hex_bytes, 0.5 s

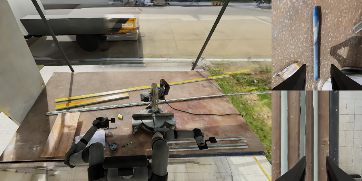R 562 1076 345, 48 88 1, 3 -1 -100, 25. L -293 1123 548, 20 98 3, 14 0 -99, 32. Camera 1187, -1 73 68, 100 1 0

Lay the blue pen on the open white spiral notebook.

7FC7FF802800800800B618097D397980A812815A33
